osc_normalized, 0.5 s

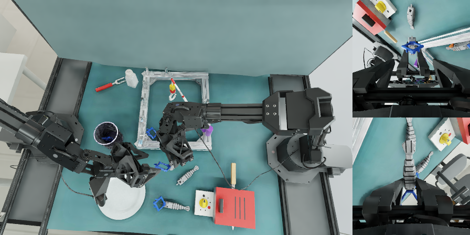R -76 -10 116, -52 -10 -85, -63 -62 47, 20. L -94 65 184, 12 -67 -73, 64 62 -46, 71. Camera -175 -21 802, 36 2 -93, 7 -100 1

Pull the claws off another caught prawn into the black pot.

[0.003, -0.002, -0.003, 0.000, -0.003, 0.002, 0.85, -0.003, 0.001, -0.002, 0.000, 0.000, 0.000, -1.00]
